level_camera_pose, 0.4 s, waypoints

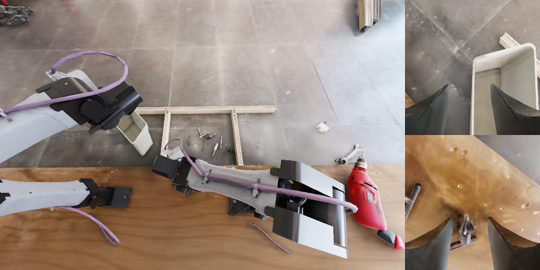R -50 603 44, -11 98 14, 80 1 60, 39. L -355 415 256, -67 50 55, 68 11 72, 45. Camera 618, -1 92 39, 100 2 0
R487651261489598514580501560039 L411604314433550555568511572045

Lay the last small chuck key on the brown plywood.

R489631263492598518589499545040 L411604314433550555568511572046
